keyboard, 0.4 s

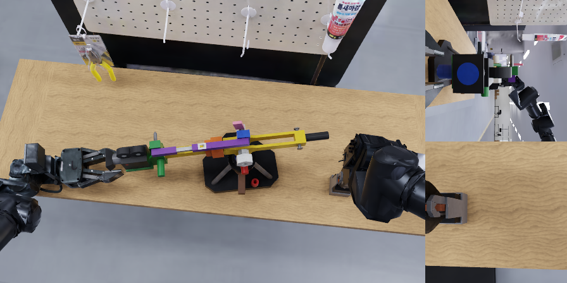R 315 979 281, 0 100 0, -12 0 -99, 8. L -219 934 304, 100 -5 7, 7 1 -100, 33. Camera 1164, 0 93 36, 100 0 0

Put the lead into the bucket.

R> f6 x8
